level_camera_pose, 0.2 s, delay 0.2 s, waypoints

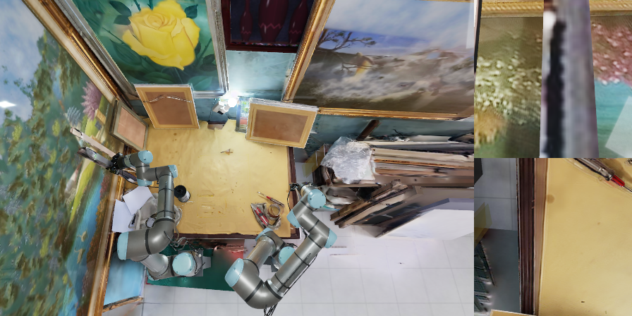R 345 1343 393, -1 88 48, -100 1 -4, 70. L -766 1415 528, -89 46 0, 0 0 -100, 33. Camera 1759, 0 93 38, 100 0 0
R586836348499588548400501496070 L308854382411546500500500400033

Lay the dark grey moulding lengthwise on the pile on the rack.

R586836348499588548400501496071 L326831384412547500500500400000
